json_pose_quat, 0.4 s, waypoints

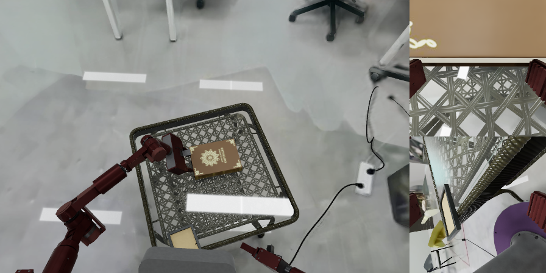R 226 -205 63, 43 71 -55, -16 -54 -82, 92. L 600 64 26, 13 -48 -86, -96 -26 0, 90. Camera 78 -20 1248, 47 1 -88, 6 -100 2
{"right": {"position": [0.226, -0.205, 0.063], "rotation": [0.445, -0.864, 0.174, -0.161], "gripper": 0.092}, "left": {"position": [0.600, 0.064, 0.026], "rotation": [0.157, 0.768, -0.586, 0.207], "gripper": 0.090}}

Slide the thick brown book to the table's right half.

{"right": {"position": [0.214, -0.191, 0.060], "rotation": [0.479, -0.840, 0.188, -0.173]}, "left": {"position": [0.602, 0.037, 0.028], "rotation": [0.155, 0.775, -0.575, 0.212]}}
